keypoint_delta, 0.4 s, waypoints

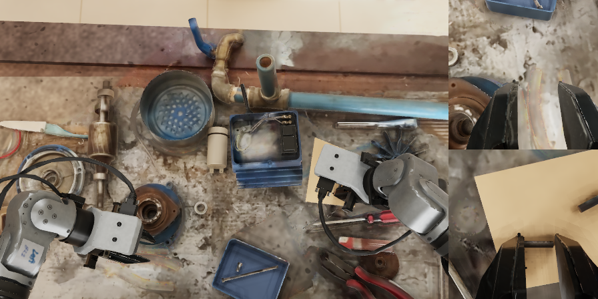R 123 848 187, -38 91 15, 38 0 92, 18. L -174 770 82, 65 74 -19, -22 -5 -97, 23. Camera 862, -7 96 29, 100 8 0

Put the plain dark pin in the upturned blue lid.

R505481499508501515495502481 L500500500501500504500500495
